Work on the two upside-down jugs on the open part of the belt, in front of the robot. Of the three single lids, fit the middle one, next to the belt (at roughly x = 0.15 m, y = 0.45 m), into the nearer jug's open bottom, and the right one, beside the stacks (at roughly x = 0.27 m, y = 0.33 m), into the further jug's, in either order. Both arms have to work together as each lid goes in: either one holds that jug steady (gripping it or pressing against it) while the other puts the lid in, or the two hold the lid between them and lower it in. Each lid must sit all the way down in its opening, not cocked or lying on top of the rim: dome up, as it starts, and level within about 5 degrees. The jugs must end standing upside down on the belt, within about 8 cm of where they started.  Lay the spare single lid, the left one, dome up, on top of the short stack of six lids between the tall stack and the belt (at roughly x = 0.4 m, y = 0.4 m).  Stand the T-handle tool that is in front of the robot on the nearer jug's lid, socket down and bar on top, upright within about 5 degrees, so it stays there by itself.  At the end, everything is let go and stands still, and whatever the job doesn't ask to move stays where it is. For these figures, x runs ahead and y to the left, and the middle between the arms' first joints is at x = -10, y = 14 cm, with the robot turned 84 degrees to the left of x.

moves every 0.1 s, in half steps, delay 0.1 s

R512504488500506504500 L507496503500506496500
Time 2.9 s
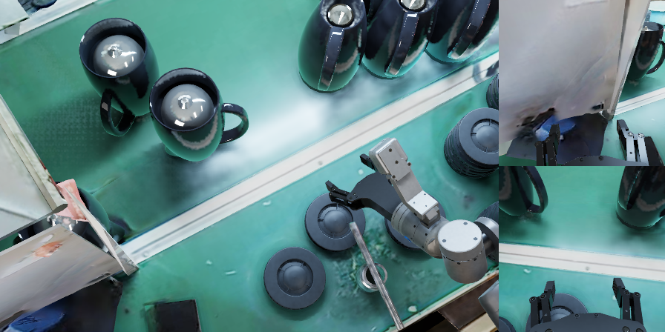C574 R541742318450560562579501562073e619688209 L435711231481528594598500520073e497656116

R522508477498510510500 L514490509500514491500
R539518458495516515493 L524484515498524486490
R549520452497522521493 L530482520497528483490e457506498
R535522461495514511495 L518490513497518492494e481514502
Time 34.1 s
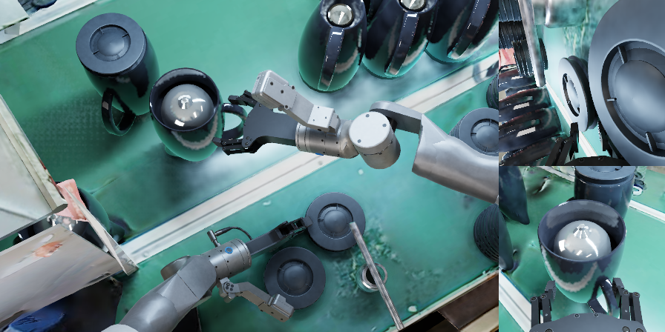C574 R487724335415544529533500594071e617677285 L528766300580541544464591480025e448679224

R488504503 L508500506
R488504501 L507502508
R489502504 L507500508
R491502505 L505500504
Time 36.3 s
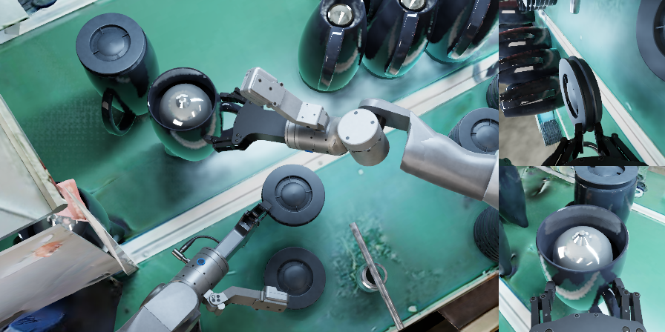C574 R484724336415544530533500594072e613678285 L506745302554542573475591466015e429669205

L444406454501474498490
L450406451501474498490
L450404451501474498490
L451404458501474498490
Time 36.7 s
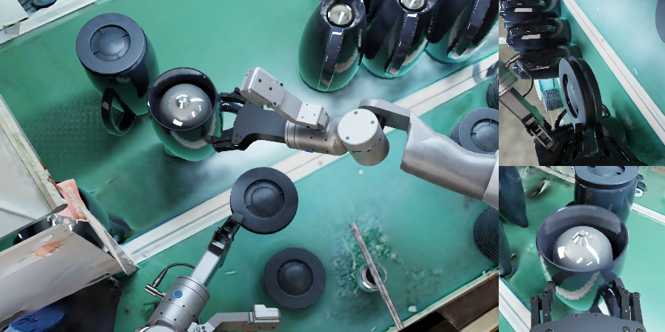C574 R484724336415544530533500594072e613678285 L494727293539542582482591462015e421661188

L450402466500470500490
L454412490502466501490e498482453
L460422510503464499490e502504481
L467442533501464498490
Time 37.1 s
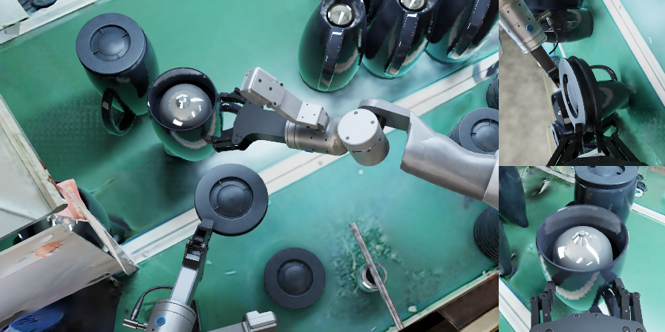C574 R484724336415544530533500594072e613678285 L483710290517542589491591459015e419656180

L473454549501466498490
L491468540503480499490
L490478546503484499490
L479486561500478500490
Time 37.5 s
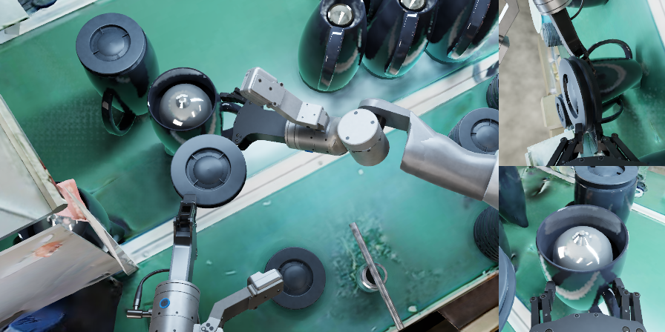C574 R484724336415544530533500594072e613678285 L478705299500542591500591458015e421661188

L482482564502478501490
L483488565503480499490e526536558
L482494569501482498490e530538554
L482498564500484500490
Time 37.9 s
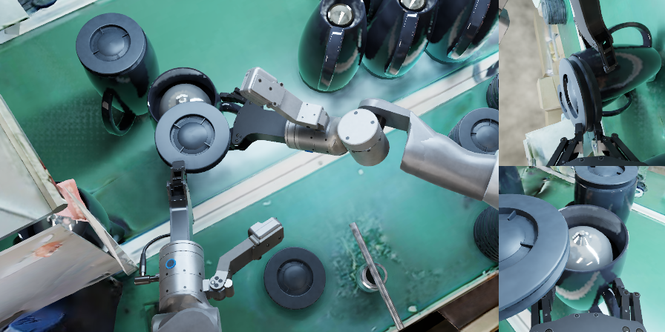C574 R484724336415544530533500594072e613678285 L474703312487542590506591458015e425666199

L487496547500488500490
L491498540502492501490
L490500535502494501490
L490500531500494500490
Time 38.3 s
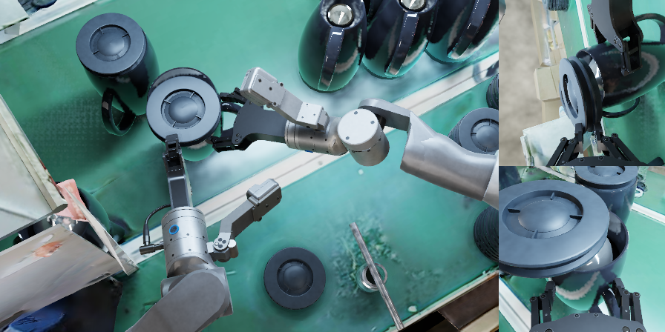C574 R484724336415544530533500594072e613678285 L472703320481542589508591459015e429670207

L492498527e517520510
L494498523500496500490e515522505
L495506515
L498502508
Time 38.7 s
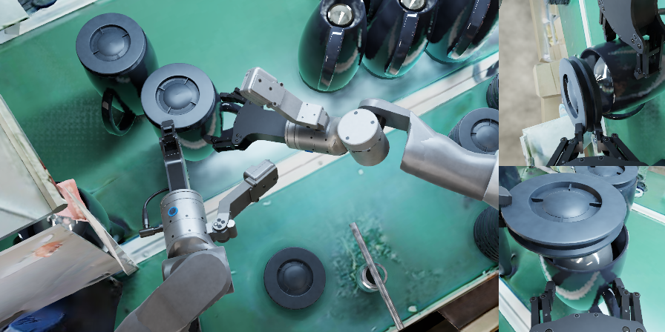C574 R484724336415544530533500594072e613678285 L470703325478542588510591459015e431672209

L497500507
L499500511
L499500513500498500490e513516501
L498500514e515518500
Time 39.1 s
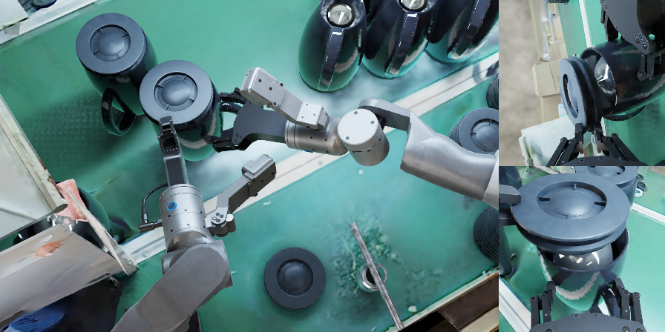C574 R484724336415544530533500594072e613678285 L469703327477542588509591459015e432673210

L498504508
L498502504
hold
hold
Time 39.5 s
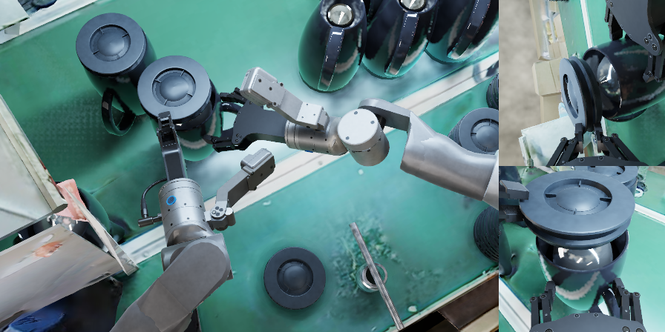C574 R484724336415544530533500594072e613678285 L470704328477542588510591459015e434675210

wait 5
L503502499
L505506498
L505510498
L505512498e512520492
L505508498e513522491
L506512496
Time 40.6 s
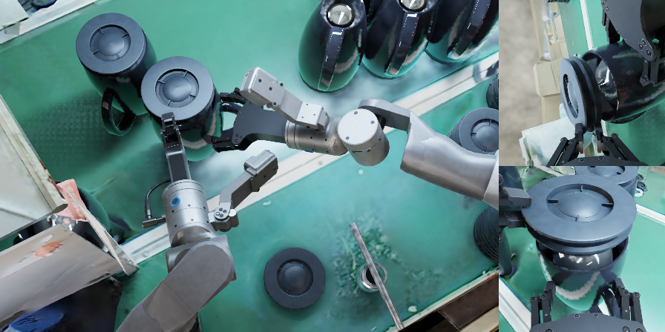C574 R484724336415544530533500594072e613678285 L471705328477542588510591459015e435677209

L503512497
L503510499
L502508501
L500508500e511518490
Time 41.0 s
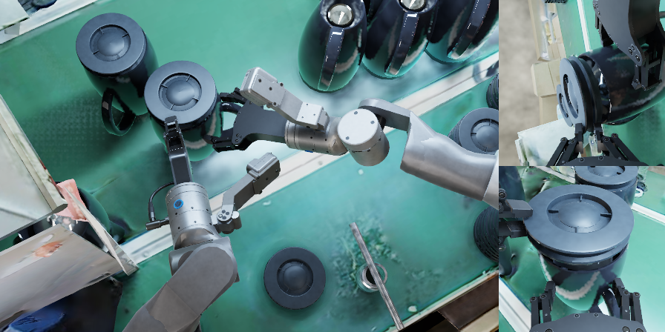C574 R484724336415544530533500594072e613678285 L471707327477542588510591459015e437679208

L500508500e515522487
L500514500
L499512502
L499510502
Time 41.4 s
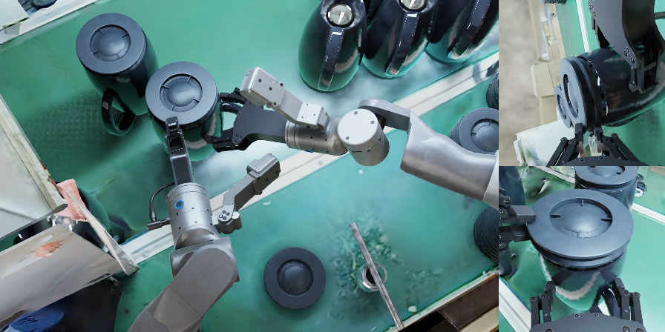C574 R484724336415544530533500594072e613678285 L471709328477542588510591459015e439682207

L500508500
L500508500e514516489
L500508500e515520487
L501514498
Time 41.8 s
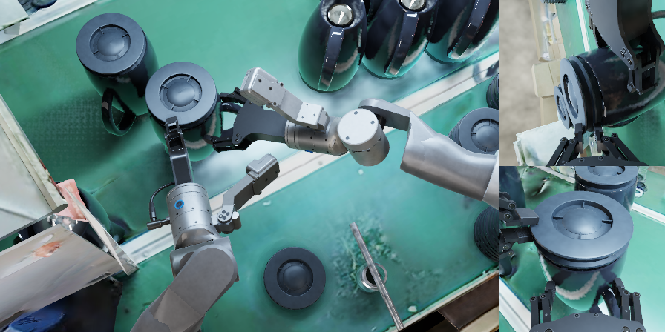C574 R484724336415544530533500594072e613678285 L471710328477542588510591459015e440684206

L501512498
L500512500
L499512497
L500500500500500500490
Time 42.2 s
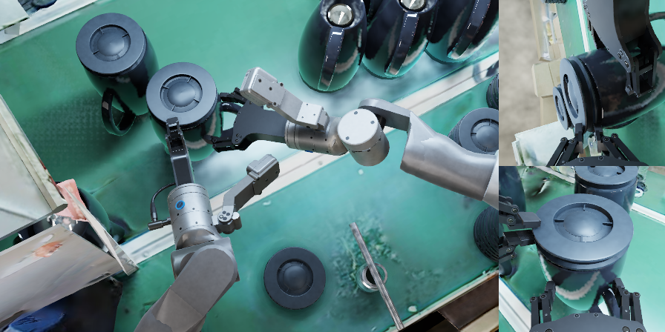C574 R484724336415544530533500594072e613678285 L471710328477541588510591460015e441685205

hold
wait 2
L500500500500500500514
L500498500
L500496496
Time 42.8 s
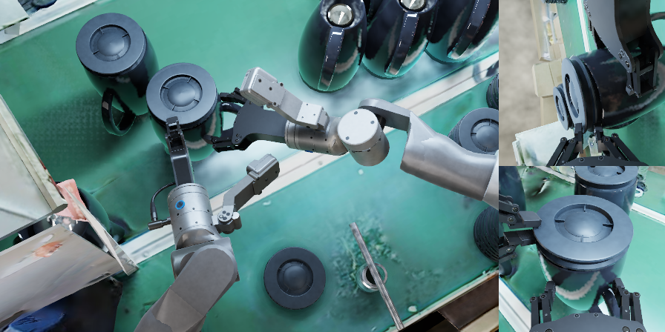C574 R484724336415544530533500594072e613678285 L471709329477540589509592461024e442685205

L501502489498500499496
L501500487e506510487
L501498487e509512486
L503496493
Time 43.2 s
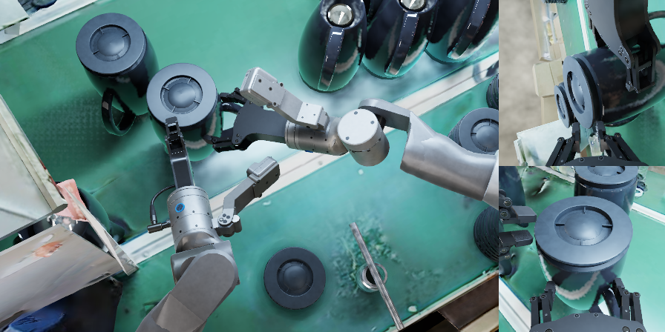C574 R484724336415544530533500594072e613678285 L471709327477541588510591460021e442686204

L503492497500500500495
L500488500500500500495
L500484500
L498488499e510510493
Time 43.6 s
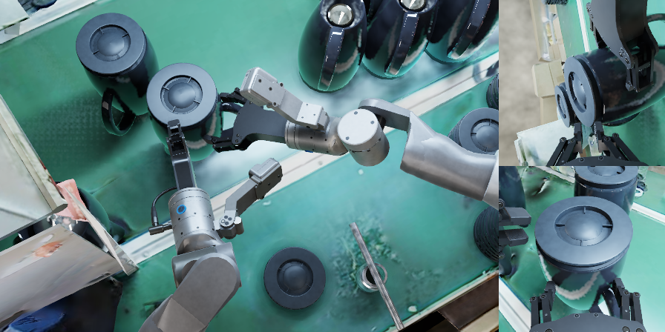C574 R484724336415544530533500594072e613678285 L472708326478542588510591460016e442686203

L496494505502498501493e514514493
L498500508501500498493
L497500512500500500495
L493496515
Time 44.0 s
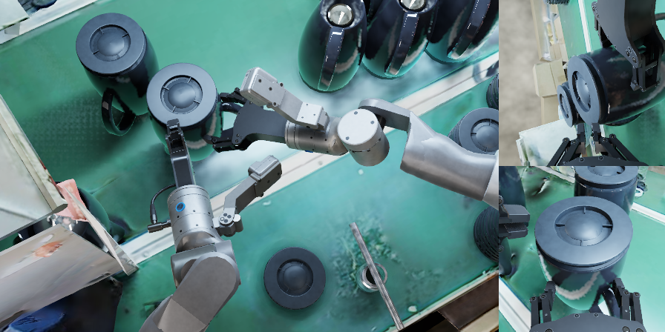C574 R484724336415544530533500594072e613678285 L471707327477541588510591460009e444687203

L496496514
L497498512e513510501
L497500512e515512500
L497504512
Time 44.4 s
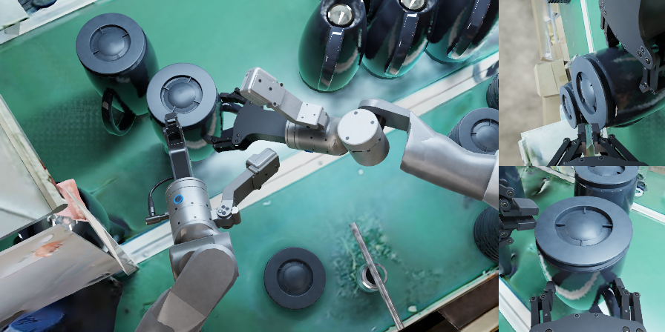C574 R484724336415544530533500594072e613678285 L471706330477541588509591460008e445688205

L494502513
L496500514
L495498515
L496500514
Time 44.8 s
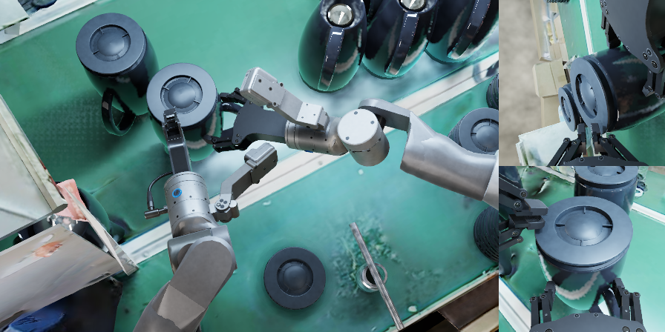C574 R484724336415544530533500594072e613678285 L470707332477541588510591460008e446689206

L497500512
L499502506
L498502504
L499504502
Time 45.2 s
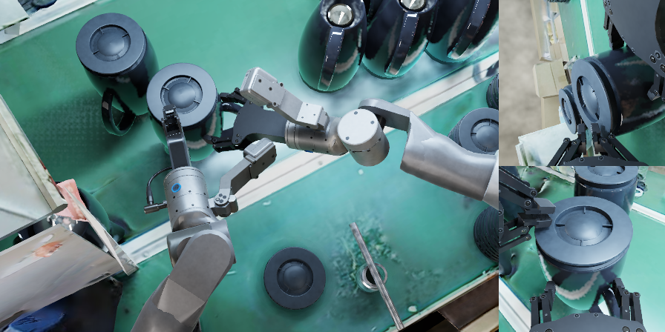C574 R484724336415544530533500594072e613678285 L470708334477541588509591460008e447689206

L500508500
L500508500e510510493
L500510500
L501512498
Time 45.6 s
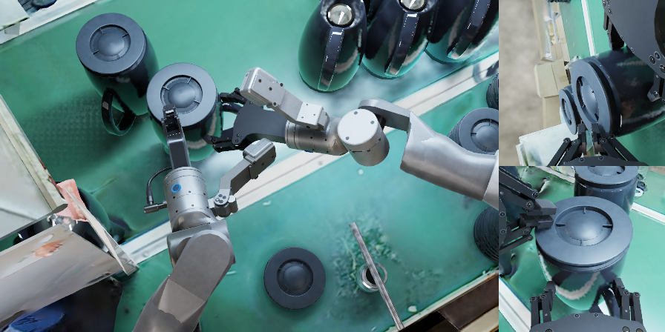C574 R484724336415544530533500594072e613678285 L470708334477540589509592461007e448690206

L501514498
L500500500
L500500500500500500500
hold
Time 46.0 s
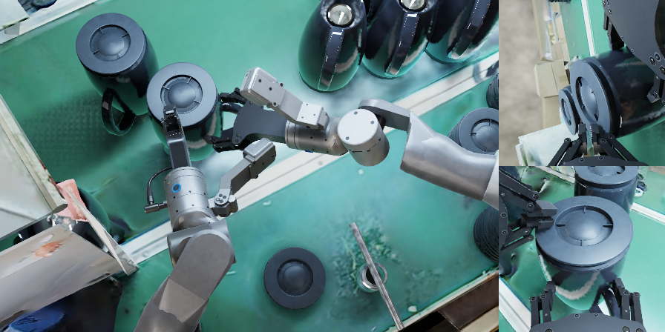C574 R484724336415544530533500594072e613678285 L470708334477540589509592461007e448690206

hold
hold
hold
R516496494 L508492482499504497500
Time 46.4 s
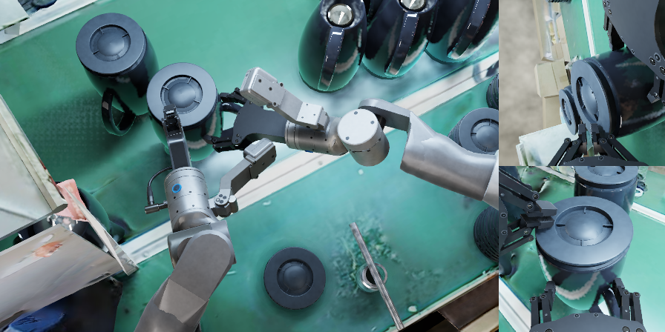C574 R484724336415544530533500594072e615678285 L470708334477540589509592461007e448690205

R533494491 L519482463497506492500
R548492491504496502500 L532486449495510487512
R553492494506494501500 L538498442494512484512
R555496495505496498500 L539506439494514484508
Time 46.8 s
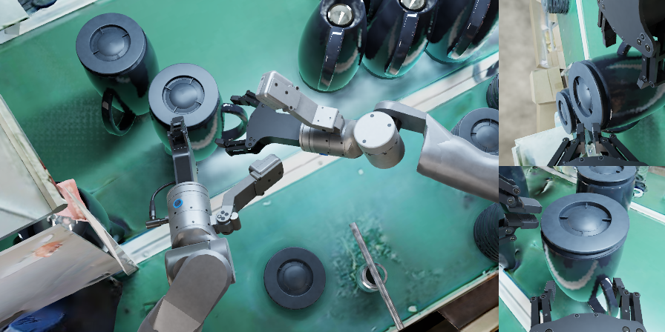C574 R492723334414543528530499595072e621675284 L476707325486545588514589457017e445690199

R554494492506496501500 L540512441492512483510
R556496493506494501500 L541518444492512483509
R556500493507492499500 L542520447492512483506
R554496496509492500500 L540526450492510483510
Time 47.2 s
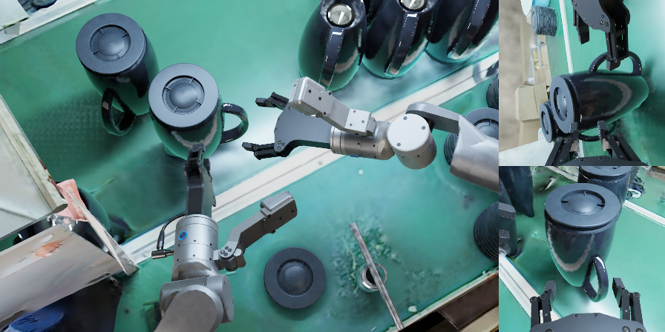C574 R503722332413541526526495596072e630669282 L485711313500551586521584450026e444690190

R555496495509492500500 L543532454490510482509
R555498495509492500500 L545536455490510484506
R553500494509490500500 L543536458490510484509e518512462
R551500495511488501500 L544540461490510482509e521512464
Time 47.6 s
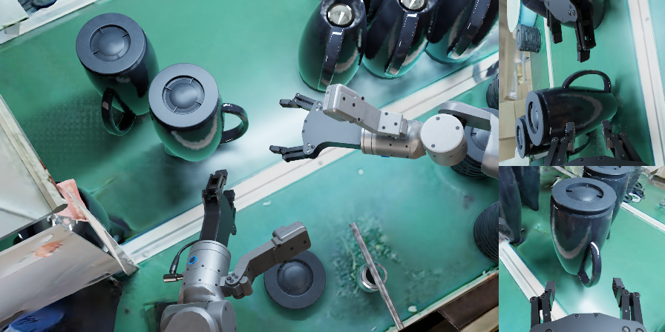C574 R513721330410538522519489598072e636662280 L494718304513556582526578442038e445692182

R552500497511490501500 L544544463489508482506
R549500498512490499500 L545546465489508482510
R545500499512488499500 L545546465489508482509
R542500500512488499500 L539544467488506483505
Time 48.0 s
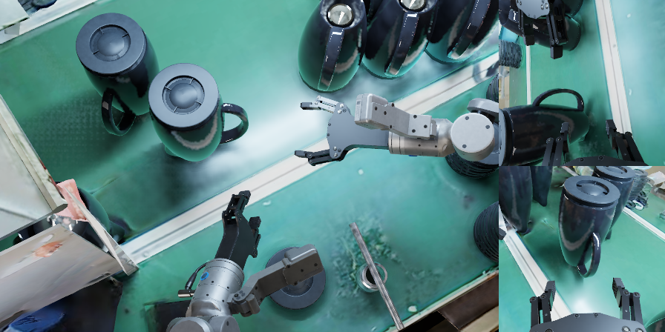C574 R521720329408536517511481598072e640657279 L504727297526560576532568434051e448693177

R542502500513488500500 L539542467487508481509
R540500499515486500500e510490492 L542542466487510476509
R533502500512488499500 L530534472489506482506
R534502502512490499500 L531534470486506483509
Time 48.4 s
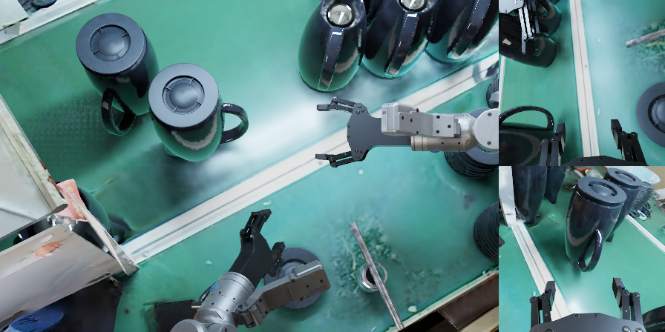C574 R528720328407534511501472596072e642654278 L512736290539562568537557426060e450694173

R538500500516486499500 L542534466482510476509
R528502502512490499500 L529526476486508483506
R525500503512490497500 L530526478487506485505
R529498500516486499500 L545532470481508478500
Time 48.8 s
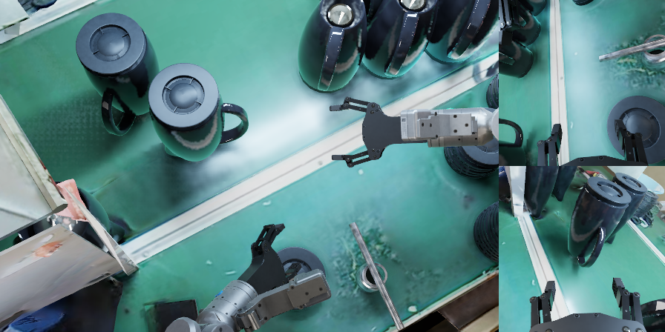C574 R533720327406534505492464593072e643652277 L519741284552563558539543419069e452695172

R524498505512490499500 L535526476486508483500
R522500504512492497500 L533526480487506485500
R524496500517488497500 L547532475482506483500e530516507
R522498504514490498500 L543530478483506484500e530516507
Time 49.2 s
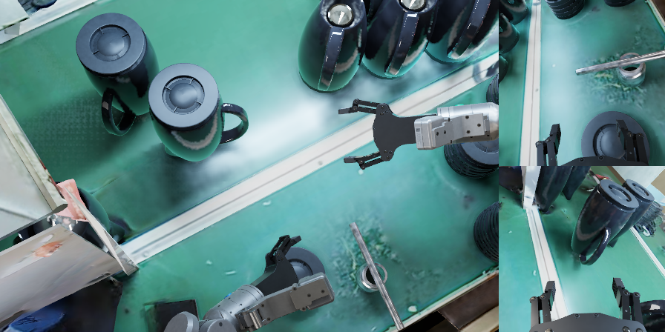C574 R538719326406534501484455588072e644651277 L528748278563562547539527412071e455697173

R521498503512492497500 L545528483485506484500
R519498502514490498500 L547532484484506486500
R519496502512490499500 L549530485484506486500
R511498505507496499500 L528518491491502491500
